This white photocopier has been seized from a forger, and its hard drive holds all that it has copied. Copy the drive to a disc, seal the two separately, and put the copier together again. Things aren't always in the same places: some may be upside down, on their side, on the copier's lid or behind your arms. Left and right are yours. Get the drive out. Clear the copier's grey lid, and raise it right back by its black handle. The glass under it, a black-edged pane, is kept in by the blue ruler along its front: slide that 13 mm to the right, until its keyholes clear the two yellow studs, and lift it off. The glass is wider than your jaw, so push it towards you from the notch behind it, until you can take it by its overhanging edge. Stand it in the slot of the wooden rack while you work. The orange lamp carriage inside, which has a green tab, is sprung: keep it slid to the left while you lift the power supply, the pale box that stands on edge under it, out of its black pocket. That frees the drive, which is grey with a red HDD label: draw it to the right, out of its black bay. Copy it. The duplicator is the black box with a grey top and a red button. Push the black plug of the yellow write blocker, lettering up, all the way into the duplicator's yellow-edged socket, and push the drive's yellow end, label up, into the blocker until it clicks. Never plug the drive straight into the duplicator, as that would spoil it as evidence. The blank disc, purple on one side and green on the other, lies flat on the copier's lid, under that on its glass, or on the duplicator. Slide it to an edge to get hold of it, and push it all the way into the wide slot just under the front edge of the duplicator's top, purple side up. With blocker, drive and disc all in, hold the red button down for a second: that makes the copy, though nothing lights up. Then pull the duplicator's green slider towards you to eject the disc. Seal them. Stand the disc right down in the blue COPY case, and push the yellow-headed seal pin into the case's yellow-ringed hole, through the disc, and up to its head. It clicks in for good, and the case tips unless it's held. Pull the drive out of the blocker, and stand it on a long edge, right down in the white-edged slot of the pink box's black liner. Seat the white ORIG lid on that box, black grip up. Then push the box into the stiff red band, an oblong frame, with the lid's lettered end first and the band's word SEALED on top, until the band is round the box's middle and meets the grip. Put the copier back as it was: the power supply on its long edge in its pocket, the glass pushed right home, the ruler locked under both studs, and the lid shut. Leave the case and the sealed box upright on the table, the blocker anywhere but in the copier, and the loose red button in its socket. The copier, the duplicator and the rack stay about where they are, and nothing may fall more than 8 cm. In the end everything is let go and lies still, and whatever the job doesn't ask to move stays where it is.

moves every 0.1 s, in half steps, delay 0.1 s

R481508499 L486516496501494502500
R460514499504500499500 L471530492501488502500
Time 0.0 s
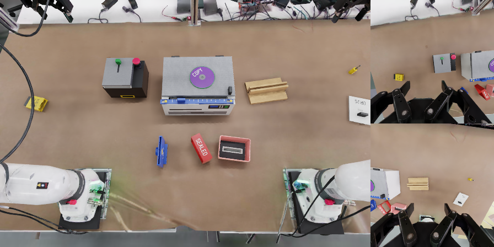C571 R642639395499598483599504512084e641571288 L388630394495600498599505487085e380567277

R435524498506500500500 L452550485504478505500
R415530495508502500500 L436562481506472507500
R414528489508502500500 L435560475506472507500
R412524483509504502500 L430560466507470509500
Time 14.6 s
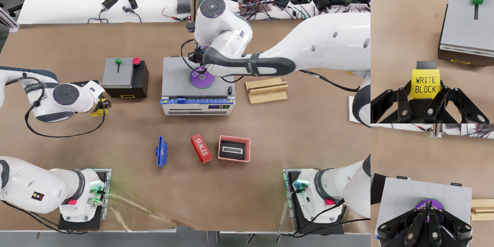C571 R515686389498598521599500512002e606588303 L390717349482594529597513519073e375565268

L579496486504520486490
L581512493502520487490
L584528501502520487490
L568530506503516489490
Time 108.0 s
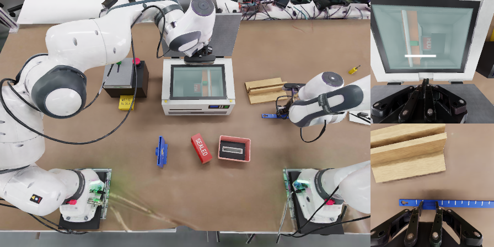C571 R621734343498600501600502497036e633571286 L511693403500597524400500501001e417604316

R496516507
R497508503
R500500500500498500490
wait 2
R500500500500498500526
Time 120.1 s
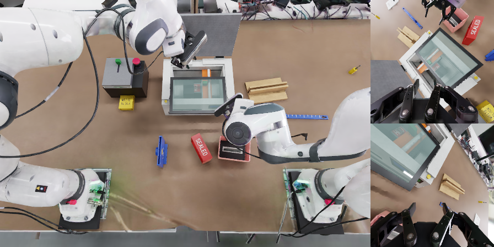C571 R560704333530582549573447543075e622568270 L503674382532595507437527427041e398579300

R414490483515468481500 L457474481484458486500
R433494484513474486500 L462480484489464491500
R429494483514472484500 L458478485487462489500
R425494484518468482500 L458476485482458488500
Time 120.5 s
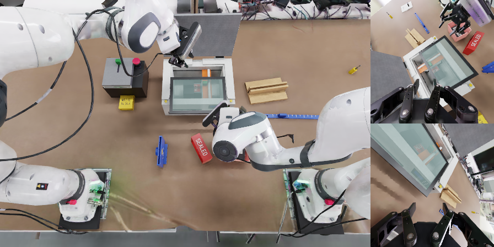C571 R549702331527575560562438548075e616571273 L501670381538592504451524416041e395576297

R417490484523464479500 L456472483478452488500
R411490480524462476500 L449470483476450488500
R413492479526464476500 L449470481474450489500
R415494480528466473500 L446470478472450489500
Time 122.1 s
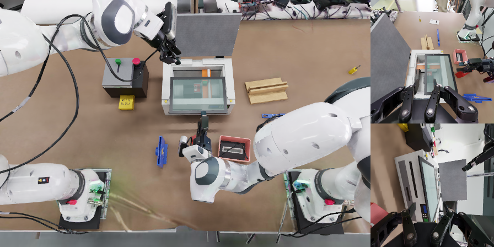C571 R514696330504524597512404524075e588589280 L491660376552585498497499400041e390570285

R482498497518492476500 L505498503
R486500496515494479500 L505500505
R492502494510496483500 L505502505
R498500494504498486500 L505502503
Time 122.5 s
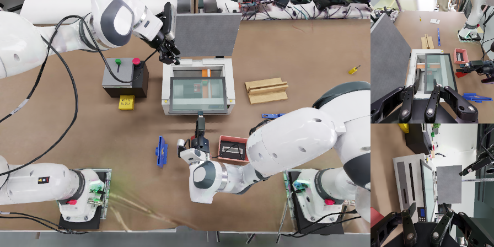C571 R512696331502516599506401516075e584592279 L491660376552586499498500400041e390570284

R501496496502498487500 L505502503
R503494495502500487500 L505502503
R503494495502500487500 L505502503
R502496493502500491500 L505502503
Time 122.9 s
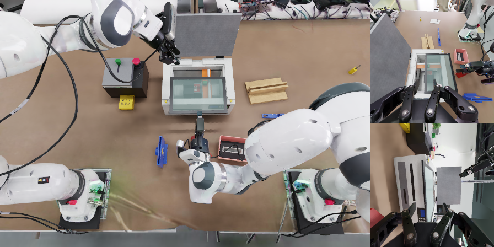C571 R511696331501515599503401515075e583593279 L491660376552586499498500400041e390570284

R503498495 L505502503
R505500496 L505502503
R506500498 L505502503
R506502500 L505500503
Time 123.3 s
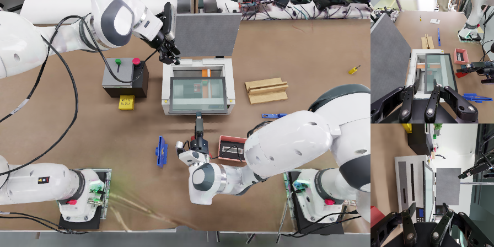C571 R511695330501514599500401514075e583593279 L491660376552586499498500400041e390570284

R506502500 L505498503
R506502498 L504496501
R506502498 L504496501
R506502498 L504496501
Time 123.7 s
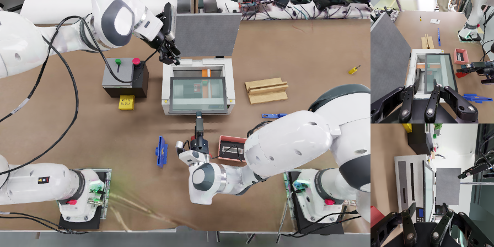C571 R511695330501514599500401514075e583593279 L491661376552585499498500400041e390570284

hold
hold
hold
hold
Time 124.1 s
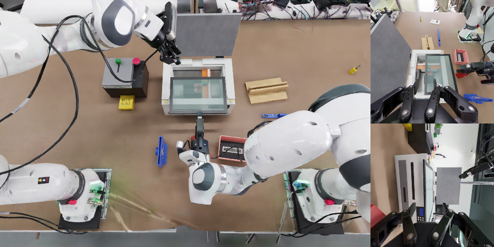C571 R512696330502514599500401514075e583593279 L492660376552585499498500400041e390570285

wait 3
R497496511
R496492524502500499500
R498494538
R499498546
R497500540
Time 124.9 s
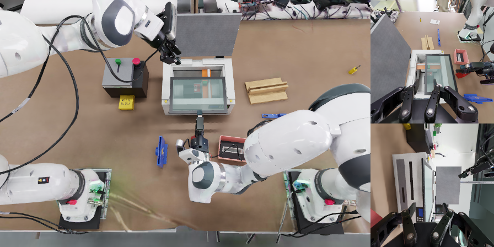C571 R512695332503513599500401513075e583593279 L492660376552585499498500400041e390570285

R492502538
R489504534499494498500
R487504533499492498500
R486504531499492498500
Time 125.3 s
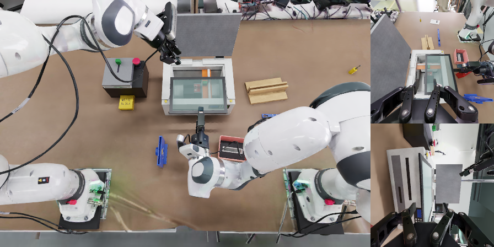C571 R513695336505513599501401513075e583593280 L492660377552585499498500400041e390570285

R486504531499492498500
R484502532499492498500
R485502533499492498500
R483502530499492498500
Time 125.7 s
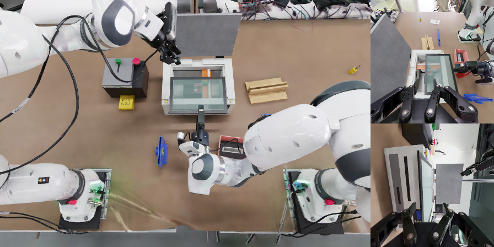C571 R513696339506514599501401514075e584593281 L492660377552585499498500400041e390570285

R484502523499492498500
R485502519499490498500
R484502515501490498500
R485502515501490498500
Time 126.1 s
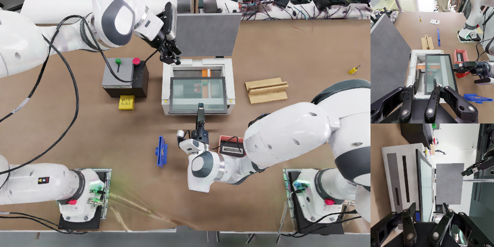C571 R513696340505514599501401514075e584593281 L492660376552585498498500400041e390570285

R491502513501494498500
R498504507
R501504502
R501504498
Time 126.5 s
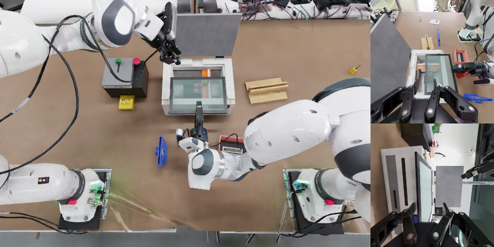C571 R511695342502513599500401513075e584593282 L492660376552585498498500400041e390570285

R501504496
R501502496
hold
hold
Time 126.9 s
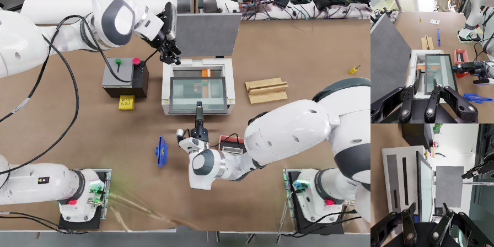C571 R512696342502513599499401513075e584593282 L492660376552585498498500400041e390570285

R499500498501500502460
R499500498501500502460
R499500498501500502460
R499500498501500502460
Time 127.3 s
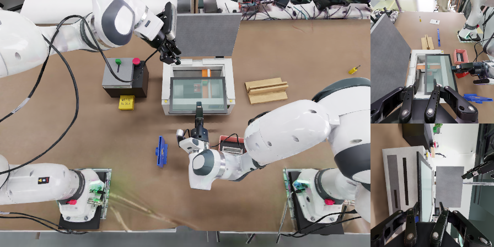C571 R511696342502513599499401513049e584593282 L492660376552585498498500400041e390570285

R500498500501500502460
R501496502501500502465
R499492502501500502477
R499492502501500502494
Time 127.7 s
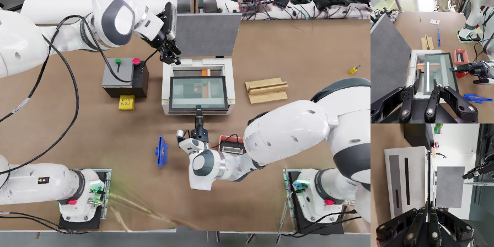C571 R512697342502514599499401514006e584594283 L492660376552585498498500400041e390570285

R499494502501500502494
R499494502501500502494
R499494502
R499494502
R501494502
R501494502
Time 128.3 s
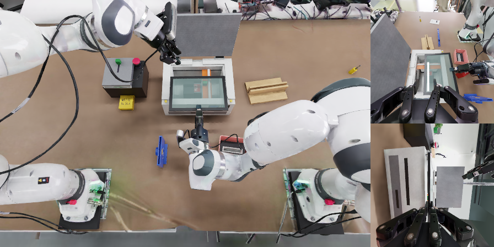C571 R511697342502514599499401514006e584594283 L492660376552585498498500400041e390570285

R501494502
R501494502
R501494502
R500494500
R500496500
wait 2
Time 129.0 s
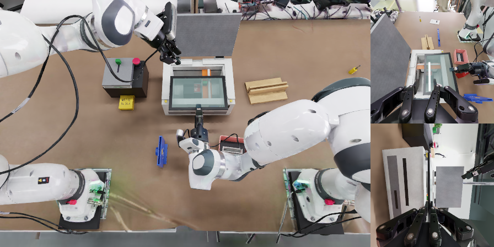C571 R511696342502513599500401513006e584593283 L492660376552585498498500400041e390570285

hold
R501482498502500499494
R500462494506500498494
R501446487516500499494
R502434479527500499494
R503436472532500497494
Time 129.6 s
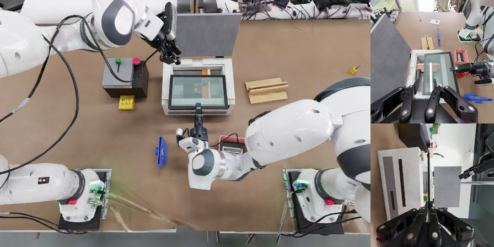C571 R511692342502510599501401510006e585592282 L492660376552585498498500400041e390570285

R499444469534498496494
R499464475524498497494
R500484485516498498494
R503498495510500499494
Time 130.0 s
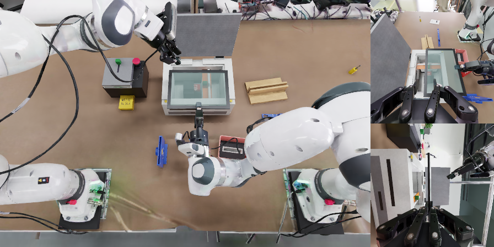C571 R511684339502499600500400499006e584592279 L492660376552585498498500400041e390570285

R504500499508500498494
R502502499508500498494
R501502498508500498494
R501502496508500498494
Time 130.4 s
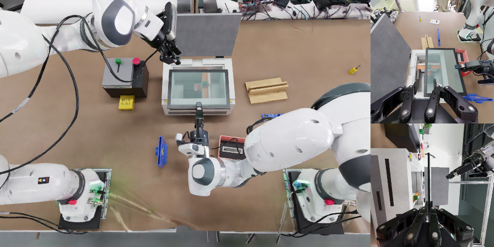C571 R511683339502497600500400497006e584592279 L492660376552585498497500400041e390570285

R499504496
R497506497
R498504499
hold
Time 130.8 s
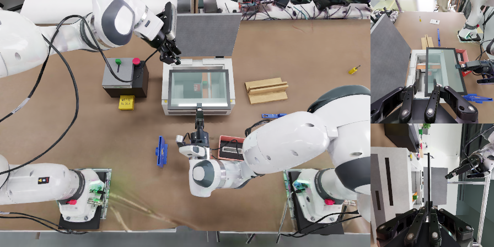C571 R511684338501494600499400494006e582593278 L492660376552585499497500400041e390570285

R497498505
R497498505
R497500503
hold
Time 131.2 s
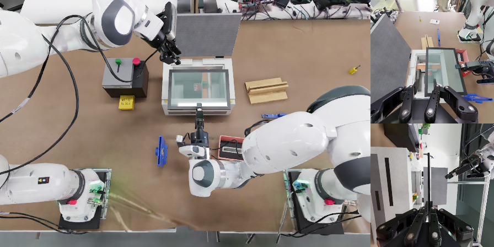C571 R511684338502494600499400494006e582594278 L492660376552585499497500400041e390570285

hold
hold
hold
hold
hold
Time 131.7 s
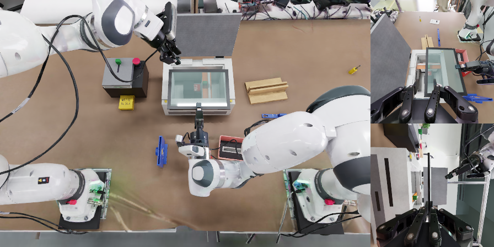C571 R511684338502494600500400494006e582594278 L492660376552585499497500400041e390570285

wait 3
R516486506492500500494
R530472512485500500494
R551452519475502501494
R574432525469502501494
R585422520468502499494
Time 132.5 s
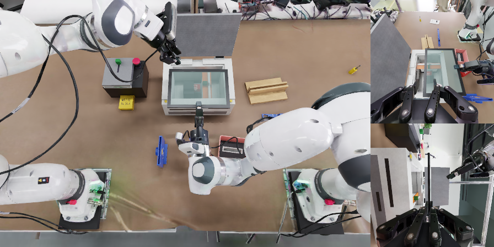C571 R512683341502500600501400500006e586591278 L492660376552585499497500400041e390570285

R597416520468500499494
R603420519468500499494
R609426519466500497494
R590444508474500497494
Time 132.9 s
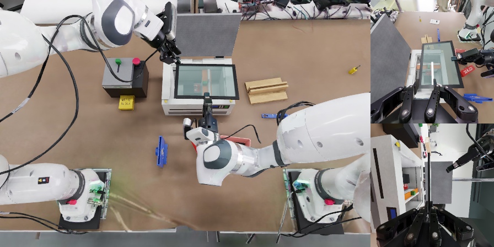C571 R520674346503516599501401516006e601578276 L492660376552585499497500400041e390570285

R590446510475500499494
R591450512475502499494
R597450520469502501494
R580454517477502500494
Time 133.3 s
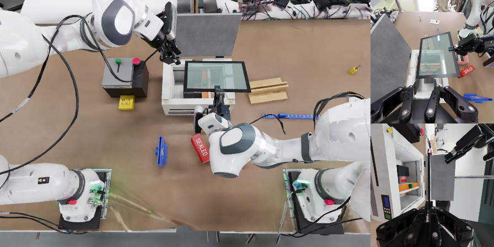C571 R530668350503529596501404529006e616570269 L492660376552585499497500400041e390570285

R585450520478500502494
R586452517474500503494
R593454521470500502494
R577456514476502503494
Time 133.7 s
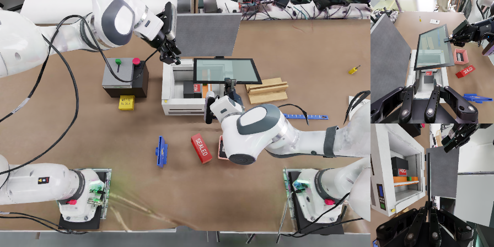C571 R540664355504540591500409540006e627567262 L492660376552585499497500400041e390570285

R578454517478500504494
R577456515474500505494
R583458522470500504494
R566462514477500507494
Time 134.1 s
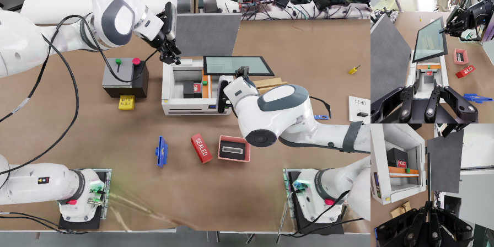C571 R550659361505552586500414552006e636565256 L492660376552585499497500400041e390570285

R568460518477498507494 L506512500
R569464516475498507494 L515526500
R574464520471496508494 L523536500
R581460529467496509494 L540554501
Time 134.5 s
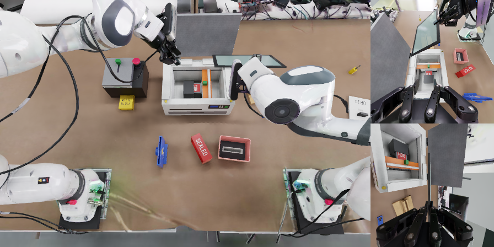C571 R560656367506562578500422562006e643565253 L491661376551586498497500400041e390570285

R582458533468496511494 L553570504
R577460530468496511494 L562580505
R569462530468494511494 L566588506
R561464531466494512494 L569592509498498494500
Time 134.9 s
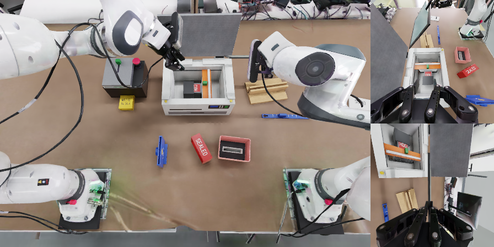C571 R575654374507575565500435576006e649566252 L496669375550586499497501400041e392572289

R545466527468494511494 L565584511498496494500
R547474528465494510494 L567584510498496494500
R547480528459492510494 L570582511
R527482521470492511494 L558560513
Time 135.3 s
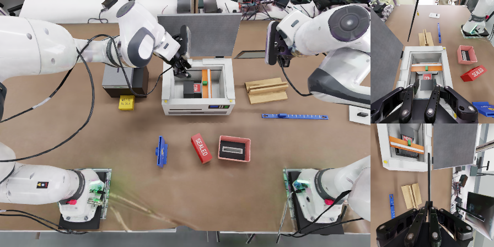C571 R586653378505587550500450587006e653566254 L503682374551586499497501400041e394577298

R525496522467492509494 L556554515
R521512521463492508494 L554552516
R525538514458488506494 L552548516
R528552517457488504494 L552546514
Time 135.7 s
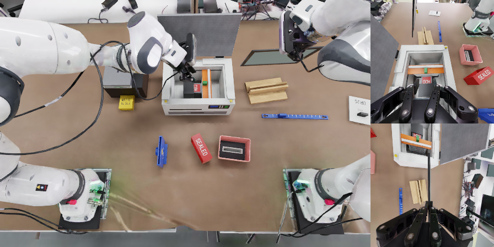C571 R595655379502595532496468595006e655567258 L508689374551586499497501400041e397581303

R515542516468490505494 L543536513
R510542512474492505494 L535524513
R504538507479494506494 L527514513
R502534501481494505494 L523510514
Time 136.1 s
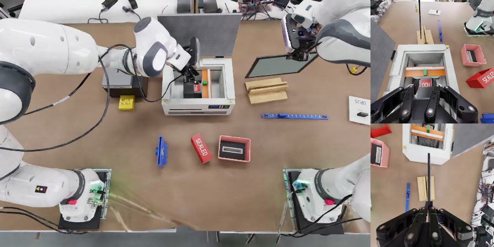C571 R602664379502599514491486599006e650566265 L511694374551586499497500400041e400584306

R501528502485496506494 L520508513
R499522504488496508494 L520508511
R495516505490498507494 L514508506
R491510507492498509494 L509506504
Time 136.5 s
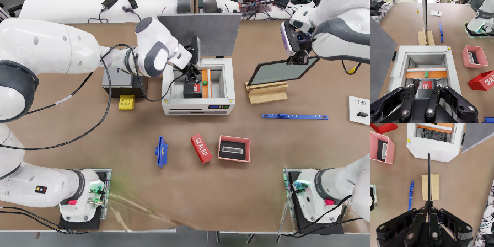C571 R606671378503600506488495599006e647566268 L513694375552585499498500400041e400585308

R488502508496500507494 L502504501
R486500508496500507494
R486500508496500507494 L498496499
R488502508496500507494 L498496499
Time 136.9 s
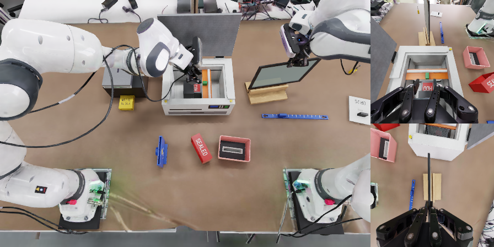C571 R607674377504600502486498599006e646566270 L514695376553585499498500400041e401586309

R490504509496500507494 L497496497
R488502510496502509494 L497496497
R486496510496502509494 L497496497
R484492511498502509494 L497496497
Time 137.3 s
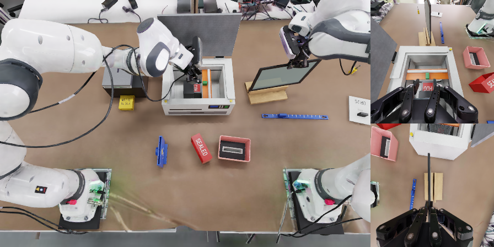C571 R608676377504600500486500599006e645566271 L514695376553585499498500400041e401586309

R482488511500502508494 L495496497
R480488512500502508494 L495496497
R480488512500502508494 L495498497
R484490511500502508494 L495498497
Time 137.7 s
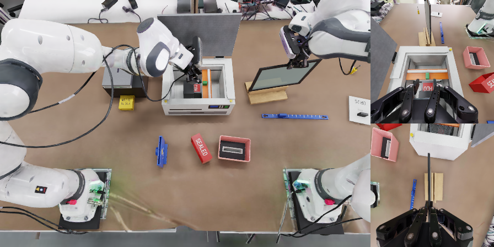C571 R608676377503600500486501599006e645566271 L514695376553585499498500400041e401586309

R490494509 L495500497
R495498505 L495500495
L495502495
L495502495
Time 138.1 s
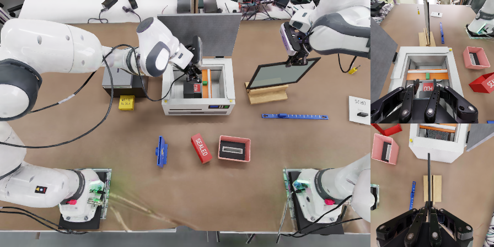C571 R606675378500600500487500599006e644567272 L514694376553585499498500400041e401586309

L495502495
L495502497
L497500497
hold
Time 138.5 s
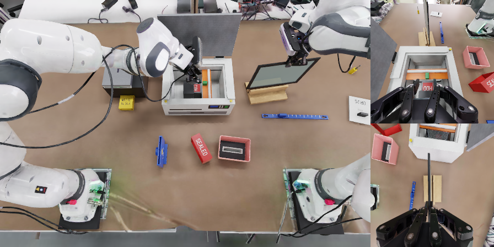C571 R606675378500600500487500599006e644567272 L514695375553585499498500400041e401586308

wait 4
R498504501501500498494
R495508504503500495494
R493514506504500493494
R492518509504500491494
R494516510504500491494
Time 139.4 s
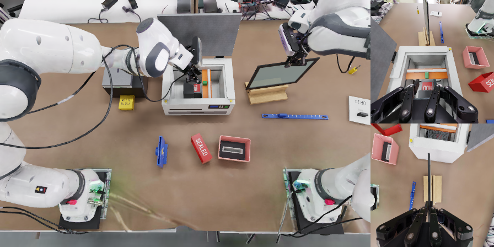C571 R605675378500600500486500599006e643567272 L514695375552585499498500400041e400586308

R498518509504502493494
R500518508504502493494
R502516508505502495494
R502518506505502495494
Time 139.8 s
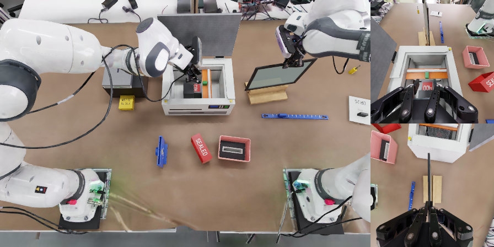C571 R604678379502600500485501599006e642567274 L514695375552585499498500400041e400586308

R501520504505502495494
R502520501505502495494
R502522499503502497494
R502522499
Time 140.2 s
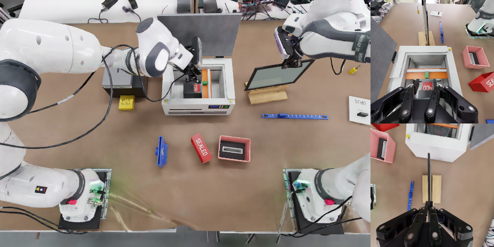C571 R604680379503600500485500599006e640567275 L514695375552585499498500400041e400586308

R502522499
R502520501
R502522506
R501524510
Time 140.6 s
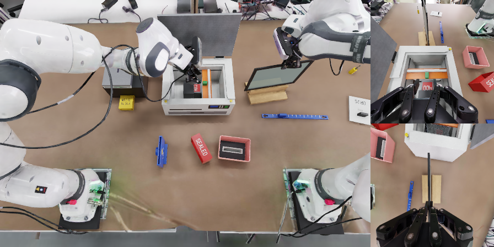C571 R604681380503600500485500599006e640567275 L514695375552585499498500400041e400586308

R502530506
R502532501
R504526499
R503524497
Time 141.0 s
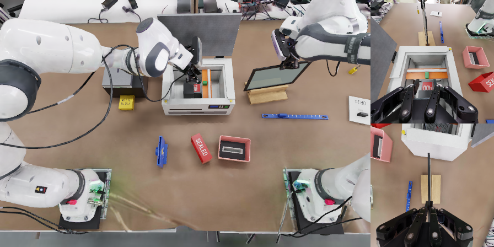C571 R604683381504600501485500599006e638567277 L514695375552585499498500400041e400586308

R505524495
R505522495
R507524494
R509526495
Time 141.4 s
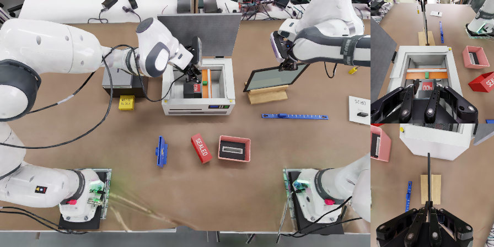C571 R604686380504600501486500599006e637568277 L514695375552585499498500400041e400586308

R509524495501502504494
R510526497
R512526497
R512524497
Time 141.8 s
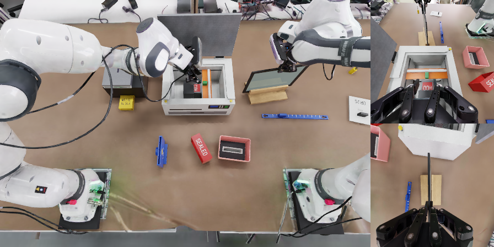C571 R604688380503600501486500599006e636568278 L514695375552585499498500400041e400586308

R512526497501500504494
R512526497
R512524497
R512526497501500504494
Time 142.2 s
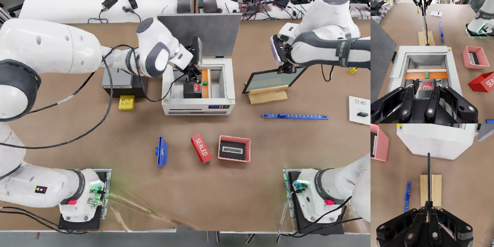C571 R605691380502600501486500599006e636568279 L514695375552585499498500400041e400586308

R511526495
R511524495
R509524495
R509522493
